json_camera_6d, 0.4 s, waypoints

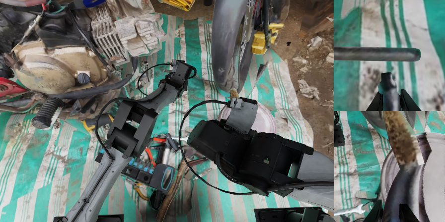R 173 36 471, 23 -35 91, 96 23 -15, 17. L 45 -155 820, 3 -35 94, 100 8 -1, 18. Camera 715, 1 -39 -92
{"right": {"position": [0.173, 0.036, 0.471], "rotation": [0.152, -0.909, -0.387, 0.962, 0.225, -0.152], "gripper": 0.017}, "left": {"position": [0.045, -0.155, 0.820], "rotation": [0.073, -0.935, -0.348, 0.997, 0.080, -0.008], "gripper": 0.018}}

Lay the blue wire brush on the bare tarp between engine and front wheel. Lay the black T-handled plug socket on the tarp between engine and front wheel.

{"right": {"position": [0.173, 0.037, 0.471], "rotation": [0.152, -0.910, -0.387, 0.962, 0.225, -0.152], "gripper": 0.000}, "left": {"position": [0.042, -0.149, 0.835], "rotation": [0.074, -0.937, -0.342, 0.997, 0.081, -0.006], "gripper": 0.033}}
